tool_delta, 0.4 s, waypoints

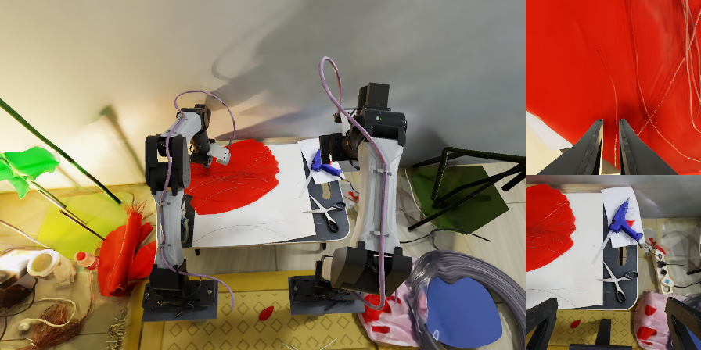R 196 581 458, -4 88 47, 100 1 7, 90. L -224 866 638, 0 100 0, -17 0 -99, 13. Camera 902, -1 83 56, 100 2 0

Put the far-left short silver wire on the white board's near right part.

R500500500 L500506518498500500501
